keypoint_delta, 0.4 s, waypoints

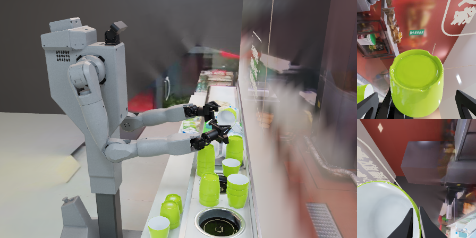R 281 677 1723, 86 -23 46, 18 97 14, 7. L 237 638 1831, 73 -12 -67, -14 -99 3, 89. Base. Camera 989, 0 34 94, 100 0 0

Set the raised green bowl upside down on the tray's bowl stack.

R500499499501507501499492500 L539493467500504498498504500 B500500500
